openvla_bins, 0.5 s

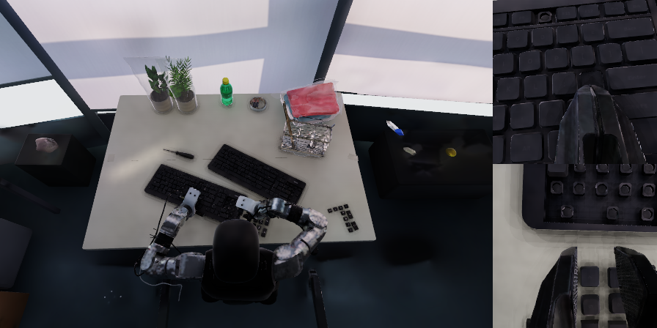R -2 203 1117, -51 24 83, 32 -84 44, 25. L -198 150 1168, 32 -30 90, 89 42 -18, 0. Camera 1129, 1 -46 -89

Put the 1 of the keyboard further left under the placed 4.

79 116 133 129 130 132 92 128 128 128 128 128 128 0
